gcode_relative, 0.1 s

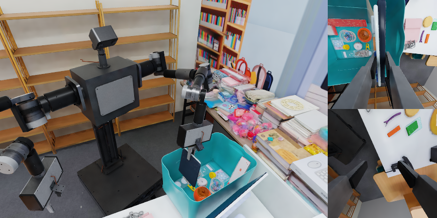R 436 -469 301, 0 0 -100, 72 -69 0, 54. L 656 44 328, 4 -19 -98, -23 -96 17, 12. Base. Camera 1009 -461 997, -60 57 -56, 69 72 0

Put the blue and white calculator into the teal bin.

T1 G91 G1 X0.0 Y0.0 Z0.0 A0.0 B0.0 C0.0 S53.9
T2 G91 G1 X3.2 Y-0.5 Z-28.6 A0.1 B1.0 C-0.4 S0.0
